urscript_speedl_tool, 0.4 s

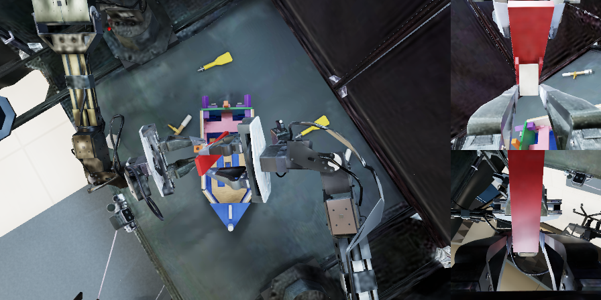R -33 522 29, -89 45 4, 20 47 -86, 34. L -51 582 58, 98 -3 22, 21 45 -87, 21. Camera 863, 0 100 9, 100 0 0

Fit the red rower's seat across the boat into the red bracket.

speedl(in_tool([-0.007, 0.000, 0.031, 0.01, 0.70, 0.01]), a=5) # right
rq_move(255) # right
speedl(in_tool([0.008, 0.002, -0.008, 0.00, -0.35, 0.00]), a=5) # left
rq_move(255) # left
